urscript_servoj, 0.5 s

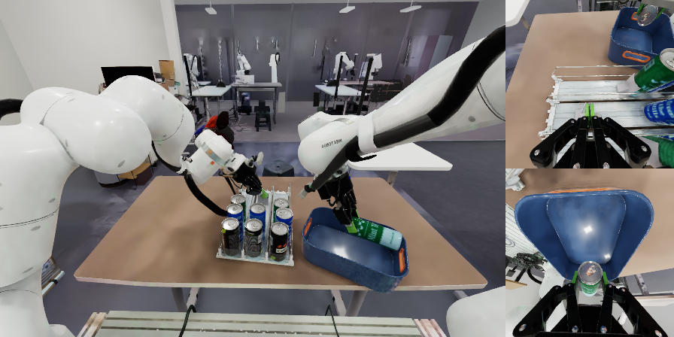R joints 2 -12 28 -134 -9 97 -27, 329 -280 127, -26 -43 -87, 85 -52 0, 53. L joints -42 25 17 -106 -67 125 113, 552 -16 69, -8 -70 -71, -99 11 0, 1. Camera -155 7 569, 88 3 -47, 3 -100 -1
servoj([0.0426, -0.2106, 0.4876, -2.3420, -0.1612, 1.6951, -0.4641]) # right
rq_move(96) # right
servoj([-0.7414, 0.4429, 0.3036, -1.8500, -1.1660, 2.1829, 1.9701]) # left
rq_move(253) # left

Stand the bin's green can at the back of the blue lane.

servoj([0.0479, -0.2500, 0.4837, -2.3375, -0.1305, 1.7055, -0.4381]) # right
rq_move(218) # right
rq_move(255) # left
